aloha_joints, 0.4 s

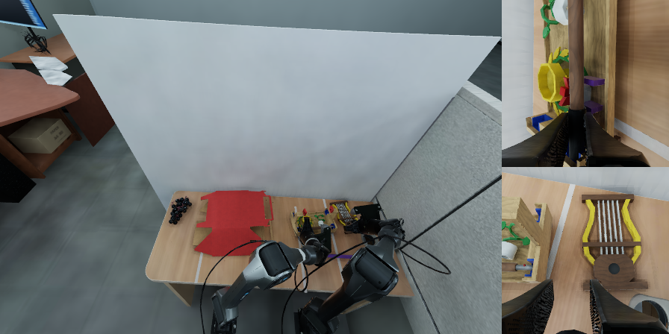R joints -45 102 -71 35 50 -76, 351 -360 114, 53 12 -84, 22 -98 0, 32. L joints -64 116 -67 70 45 -32, 334 -153 53, 74 2 -67, -66 -14 -74, 15. Camera -120 79 924, 69 3 -72, 8 -100 3
[-1.123, 2.027, -1.173, 1.215, 0.793, -0.557, 0.15, -0.788, 1.777, -1.231, 0.612, 0.868, -1.331, 0.32]

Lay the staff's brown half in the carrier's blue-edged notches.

[-1.124, 2.031, -1.175, 1.215, 0.795, -0.555, 0.28, -0.788, 1.777, -1.231, 0.612, 0.868, -1.331, 0.32]
